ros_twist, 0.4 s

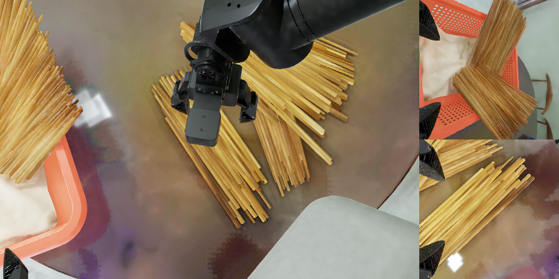R 381 -99 93, -14 10 -98, 68 74 -3, 92. L 373 345 203, 79 -20 -59, -26 -97 -2, 92. Camera 192 33 989, 17 -11 -98, -54 -84 0

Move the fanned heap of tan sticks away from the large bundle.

right_twist: {linear: {x: 0.048, y: -0.055, z: 0.007}, angular: {x: -0.02, y: 0.02, z: -0.70}}
right_gripper: {position: 0.092}
left_twist: {linear: {x: 0.000, y: 0.000, z: 0.000}, angular: {x: 0.00, y: 0.00, z: 0.00}}
left_gripper: {position: 0.092}
